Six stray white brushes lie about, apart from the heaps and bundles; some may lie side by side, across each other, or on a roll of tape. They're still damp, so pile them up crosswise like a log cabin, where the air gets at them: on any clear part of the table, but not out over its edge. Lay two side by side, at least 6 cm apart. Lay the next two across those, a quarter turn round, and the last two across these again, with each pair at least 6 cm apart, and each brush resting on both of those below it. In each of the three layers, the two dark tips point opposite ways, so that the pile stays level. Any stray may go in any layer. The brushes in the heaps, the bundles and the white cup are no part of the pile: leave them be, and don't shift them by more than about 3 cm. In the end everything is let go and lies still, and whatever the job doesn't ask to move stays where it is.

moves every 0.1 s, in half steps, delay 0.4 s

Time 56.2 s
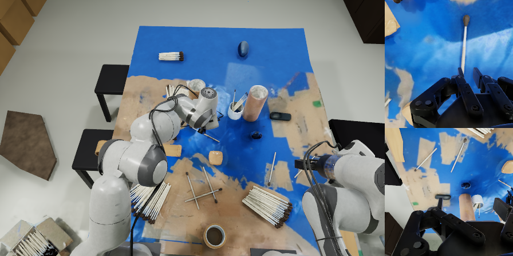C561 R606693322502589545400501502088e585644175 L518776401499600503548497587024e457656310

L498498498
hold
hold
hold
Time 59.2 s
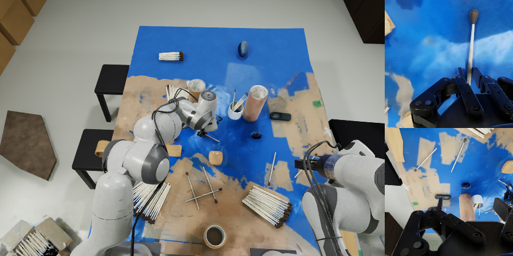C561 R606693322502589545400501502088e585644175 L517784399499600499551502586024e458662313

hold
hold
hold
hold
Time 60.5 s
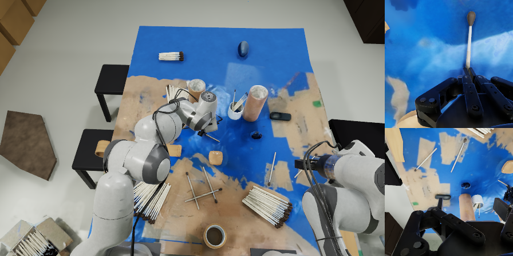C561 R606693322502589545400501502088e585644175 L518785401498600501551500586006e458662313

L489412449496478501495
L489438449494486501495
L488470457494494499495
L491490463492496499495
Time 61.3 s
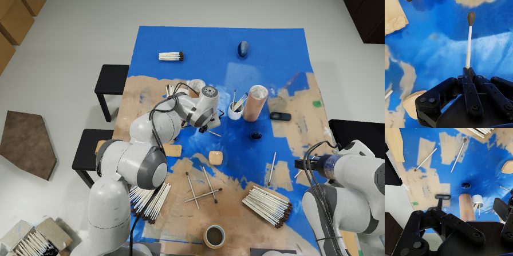C561 R606693322502589545400501502088e585644175 L517771399498600504542497591006e457653308

L499490492
L501494496
hold
hold
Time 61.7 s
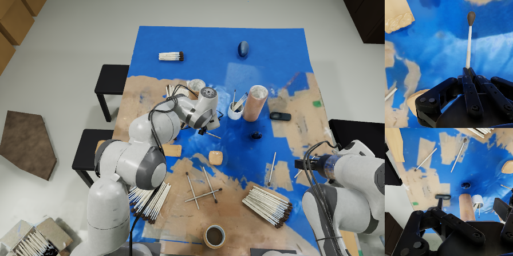C561 R606693322502589545400501502088e585644175 L517772396499600502540499592006e457652307

L500504502
L500504502
L501502504
L501502504
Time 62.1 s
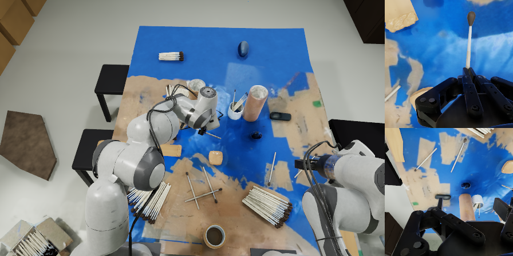C561 R606693322502589545400501502088e585644175 L517770395499600501540499591006e456650306

L501502504
L501502504
L503502504
L503502504
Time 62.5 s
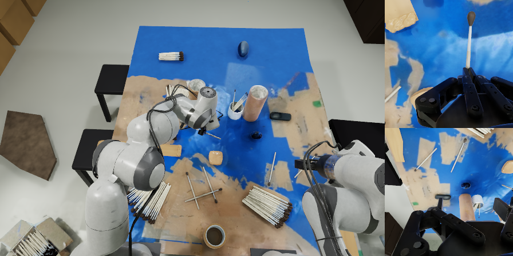C561 R606693322502589545400501502088e585644175 L516771395499600501541499591006e456650306

L498498474500490500495
L494492444500480500495
L489486417500470500495
L491482431502476500495
L486480423504474501495
L482482416506470499495
L481488404506466499495
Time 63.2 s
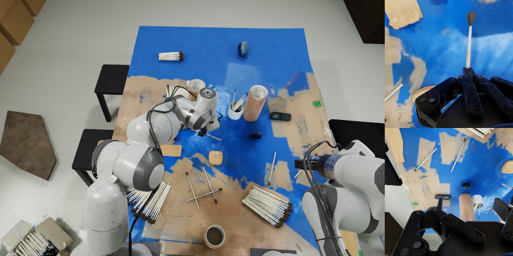C561 R606693322502589545400501502088e585644175 L516771392499600499537501593006e456649305

L483488420506474499495
L483488418506472499495
L484486413506470499495
L483488405506466499495
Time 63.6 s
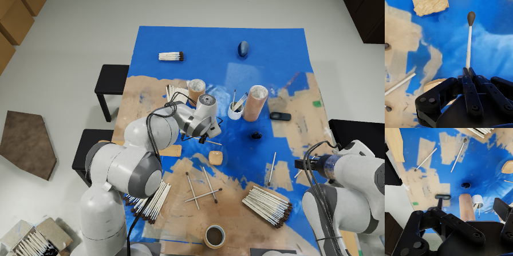C561 R606693322502589545400501502088e585644175 L515770381499600498526502597006e455643300

L486486423506472499495
L485486421508472499495
L487484417508470499495
L487486407508466499495
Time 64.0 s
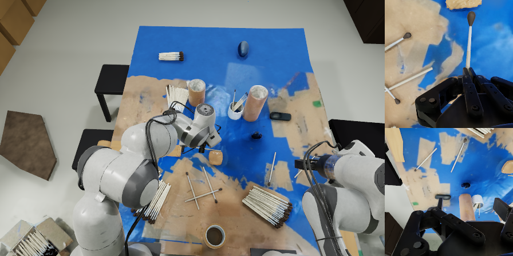C561 R606693322502589545400501502088e585644175 L513770367499600497511503599006e454636292

L490486425508472499495
L490490425508472499495
L487496421508470499495
L488502415508468499495
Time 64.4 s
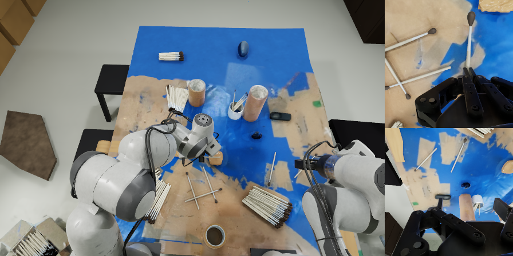C561 R606693322502589545400501502088e585644175 L511771357500600497500503600006e454631286

L493500430508474499495
L495512450508476499495
L500520470508480497495
L501528480508482497495
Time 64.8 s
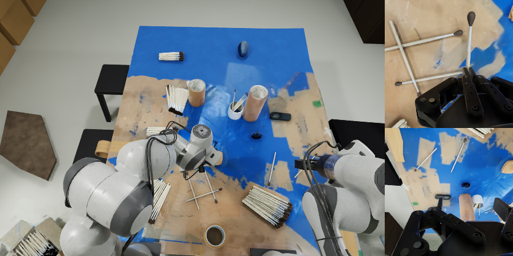C561 R606693322502589545400501502088e585644175 L509772345499600497487503599006e454628279

L502530488506484497495
L505530493506488499495
L508528499506490499495
L508526503506492499495
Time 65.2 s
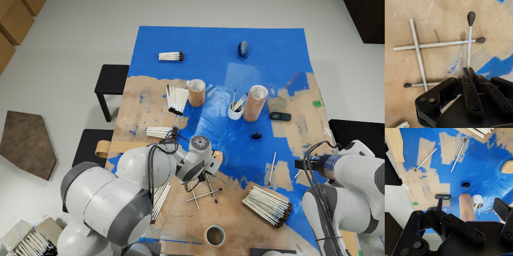C561 R606693322502589545400501502088e585644175 L508775336500600498475502597006e454626276

L510522503506492497495
L509518505506492497495
L509518507508494497495
L509518509508496499495
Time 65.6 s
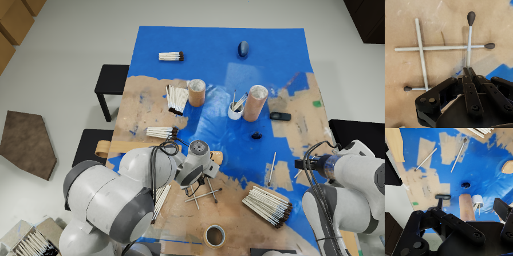C561 R606693322502589545400501502088e585644175 L507779334499600498471502596006e455627277

L509514509506498499495
L511510507506498499495
L511506509506498497495
L512504511506498497495
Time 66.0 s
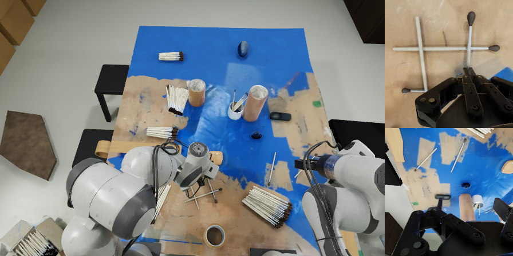C561 R606693322502589545400501502088e585644175 L507782333500600498469502595006e456628279

L512502511506498497495
L512502511506498497495
L509502509
L507502505
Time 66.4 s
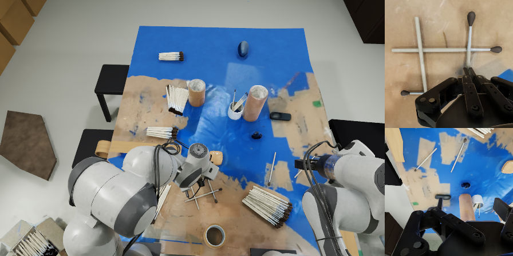C561 R606693322502589545400501502088e585644175 L507783333500600498469502595006e456629280

L505502503
hold
hold
hold
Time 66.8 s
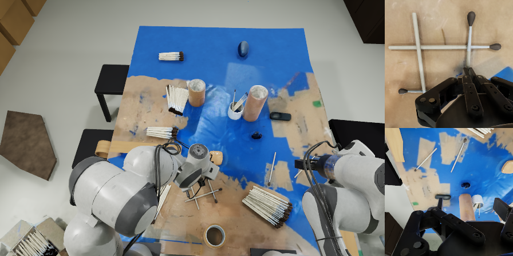C561 R606693322502589545400501502088e585644175 L508783334501600500468500595006e456629280

hold
R509516507498504502460 L500498502500500500519
R520530513495508505460 L500496502500500500519
R533554524491514507460 L500478502500500500517
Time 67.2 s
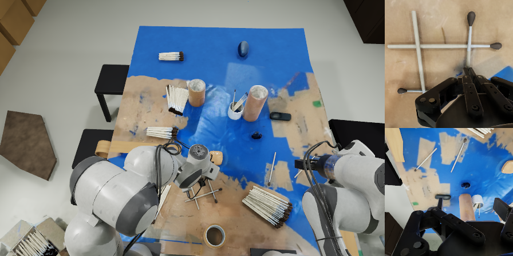C561 R606693322502589545400501502088e585644175 L508783334501600500468500595006e457629281

R545572534489520510460 L500460500500500500508
R541570535491520507460 L500454498
R544576538489522508469 L479436495
R546580538489522508478 L458422490
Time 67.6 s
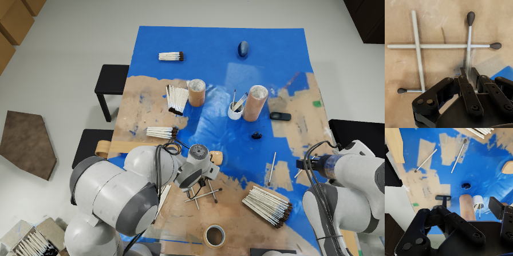C561 R608695323502590543400500504065e584642178 L508783334501600500468500595025e457629280

R548578538489522508488 L442416488
R548578540489522508500 L421418482
R548578540489524508500 L408422476
R548576542489524508500 L401428473
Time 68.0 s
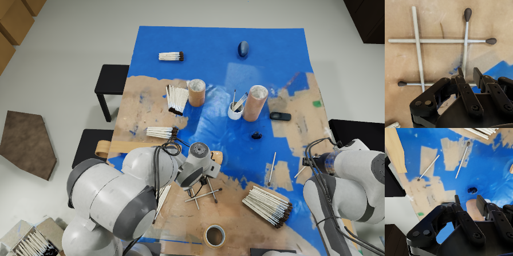C561 R614705326502593538401497514026e584635187 L509777336502600501467500594025e455626276

R539558537493520505500 L419444471
R539558537493520505500 L417448471
R540560539493520505500 L413450471
R544568540491522507500 L404448475
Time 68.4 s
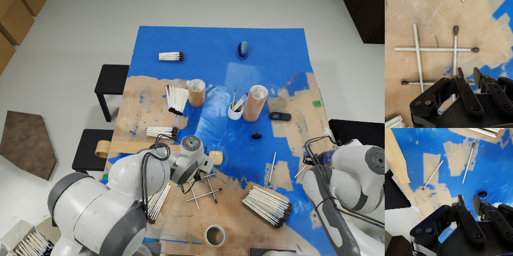C561 R620716330503595532403494524024e585627198 L499767337502600501467500594025e451622266

R535556536493518505500 L418456477
R537560535491520505500 L418456475
R539564537491522505500 L416456473
R542572541491524505500 L405454472
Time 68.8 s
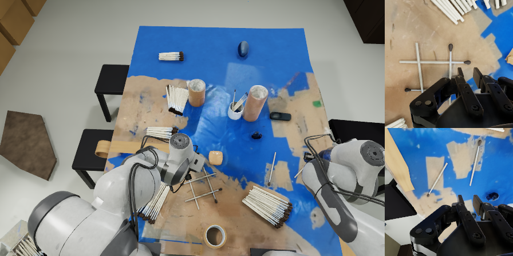C561 R625723333503596528405494532024e587622209 L490762337501600501467499594025e449619257

R535560536493518505500 L422460474
R537564535492518503500 L422460472
R539568537492520503500 L420460473
R542574539492524503500 L409458472
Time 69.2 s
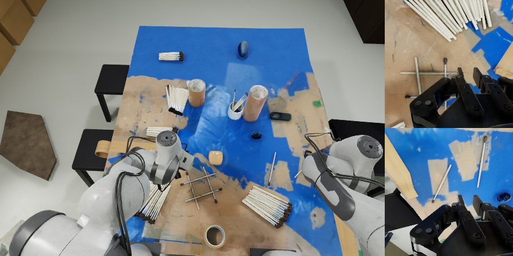C561 R630732337503597523409493542024e590619223 L477756337500600501467499594025e446618248

R535562534492520503500 L426464474
R535566534492520503500 L424464474
R537568535492522503500 L420464473
R541576537492524501500 L409462472
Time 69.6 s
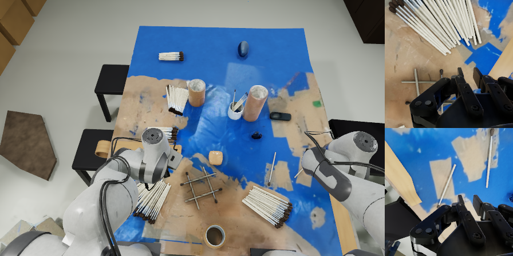C561 R635740340503598518413493548024e593618234 L467752336500600501467499594025e444618241

R535562532494520501500 L424468474
R535568532492520501500 L424468474
R535570532492522501500 L420468473498506502500
R537574533492522501500 L414466473498506502500
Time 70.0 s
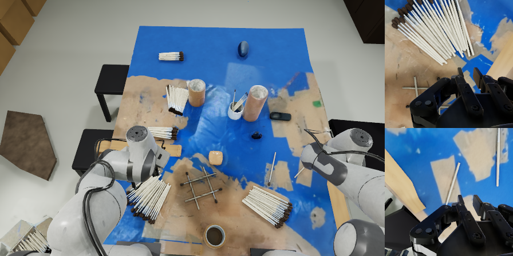C561 R639749343502599513418494556024e596619247 L456747336501600501466499594025e442618235

R532564530494518501500 L428470473
R528562528494518499500 L436472474
R524554525496516499500 L446476475
R519548524498516498500 L452478476496504501500
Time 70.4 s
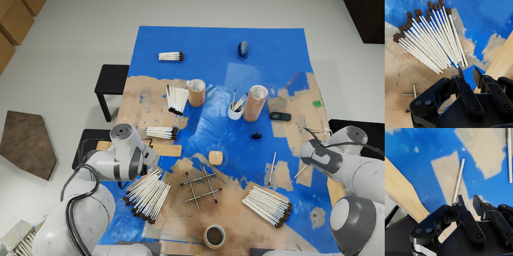C561 R643758346502600508423497564024e599622259 L445743336500600501466499594025e441619230

R517542520498514498500 L457480478496504501500
R515536518498512500500 L463482481496506501500
R512530516500510500500 L469482482496506501500
R512524515500510500500 L474482483496506499500
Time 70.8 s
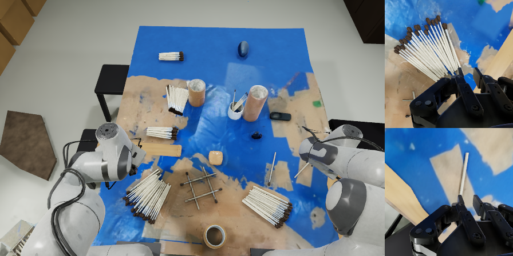C561 R647767349503600504428499570024e602626269 L434740335500600502466498594025e440619227

R510522513500510498500 L476482485496506499500
R510522513500508498500 L476482485
R510522511500508498500 L476482485
R508518511500506498500 L480484485
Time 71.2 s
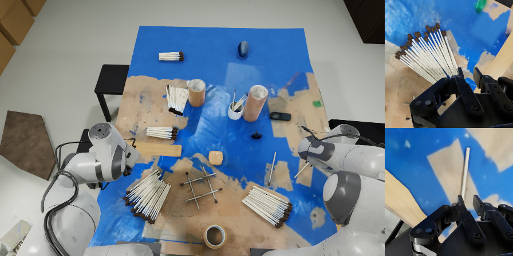C561 R649772350502600502431500572024e604628274 L430739334499600502466498594025e440619226

R505514509500506500500 L486486486
R503510508 L492488485
R503506508 L494488485
R503504506 L494488485
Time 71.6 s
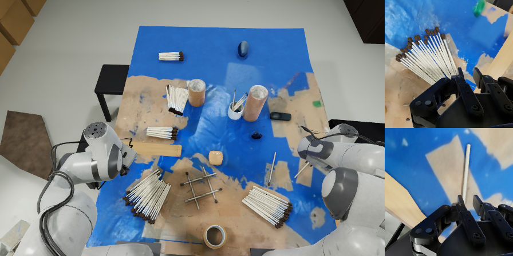C561 R650774350503600501432501574024e604630276 L427738334500600501466499594025e440620226

R501504504 L494488485
R501504504 L494490489
R500504502 L497492492
L501496496
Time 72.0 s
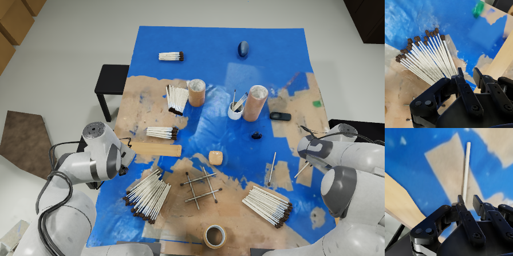C561 R650774351503600500433501574024e604631277 L427738334500600501467499594025e440620225

hold
L504502499
L504504499
L504504499
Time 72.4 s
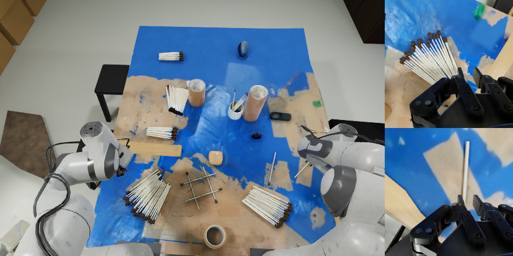C561 R650775351502600500434501575024e605631277 L426736332500600500468500595025e440620224

L502504500
L502504500
L500504500
L502504500
L502504500
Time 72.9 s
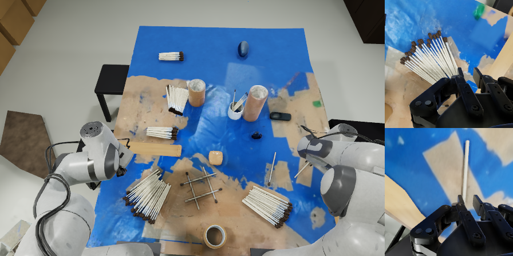C561 R650775352503600501434501575024e605631278 L426736332500600500469500595025e441620223

R500514498 L502504500
R500526498500500498500 L502504500
R500530498
R500532498
R498528498
R498524500
R498520502
R498514502
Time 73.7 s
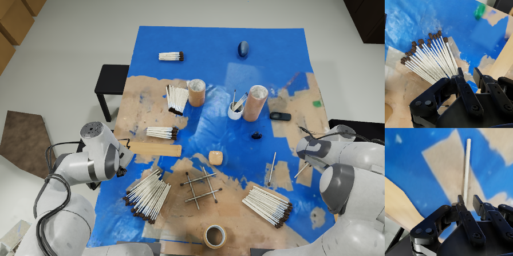C561 R651778351503600501434502575024e605632280 L426736332500600500469500595025e441620223

R497514505
R497514505
R497512505
R497508506
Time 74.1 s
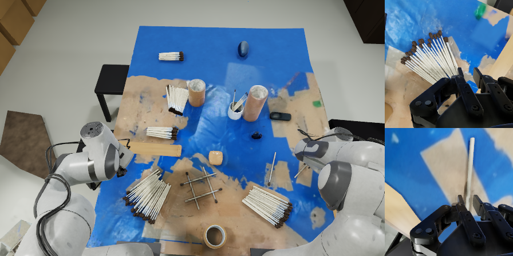C561 R651782351504600500435502576024e606634282 L426736332500600499469501595025e441620224

R497504506
R497502506
R497500505
R497500505
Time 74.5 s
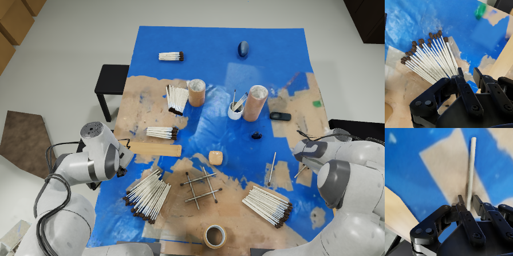C561 R651784351504600500435502576024e606635283 L426736332500600499469501595025e441620224

R499500504
hold
hold
hold
hold
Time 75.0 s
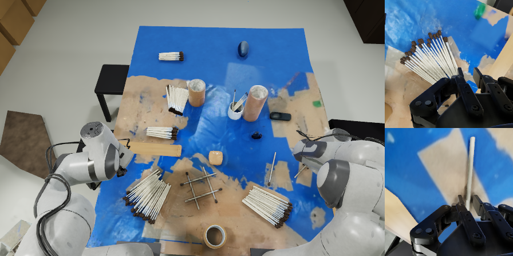C561 R650784351504600501435502576024e606635283 L426736332500600500469500595025e441620224

hold
hold
hold
hold
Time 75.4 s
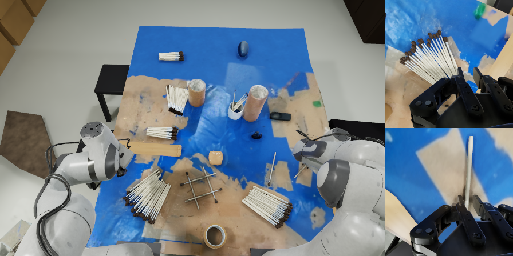C561 R651784352504600501435502576024e606635283 L426736332500600500469500595025e441620224

hold
R498500498500500500476
R498500498500500500476
R500500498500500500479
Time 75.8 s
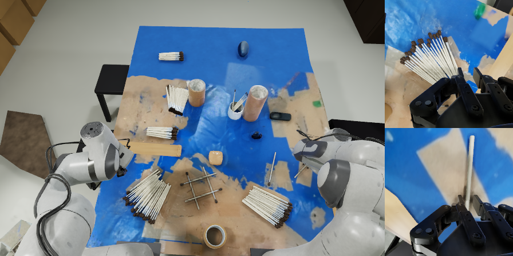C561 R651784352504600501434502576024e606635283 L426736332500600500468500595025e441620224

R500500498500500500489
R500478498500500500494
R500458498500500500494
R485422494500492500494
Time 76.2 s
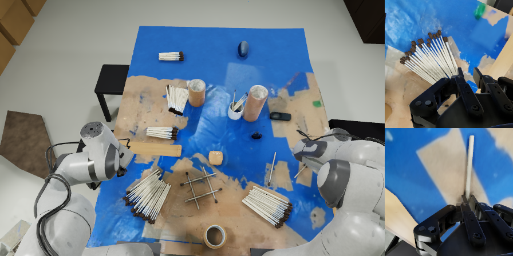C561 R651784352504600501434502575006e606635283 L426736332500600500468500595025e441620224

R468392490498484500495
R470404486498484500495
R475430481498490500494
R484462474498494498495
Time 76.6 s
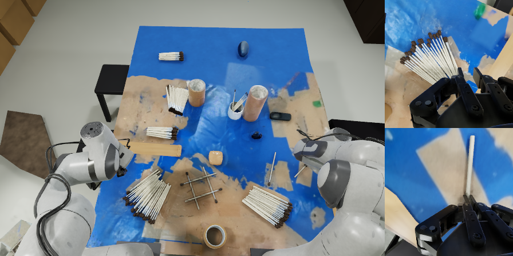C561 R651782352503600502434501575006e606634281 L426736332500600500468500595025e441620224

R490484473
R493494475
R495492478
R496490484
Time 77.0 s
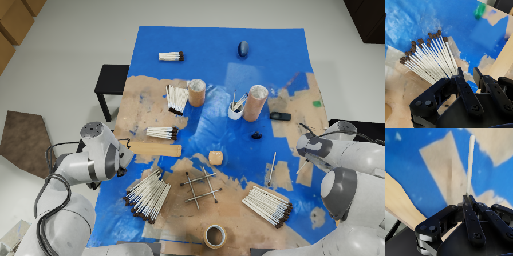C561 R648771354502600503430500571006e604630276 L426736332500600500468500595025e441620224

R497488490
R497490494
R498494498
hold
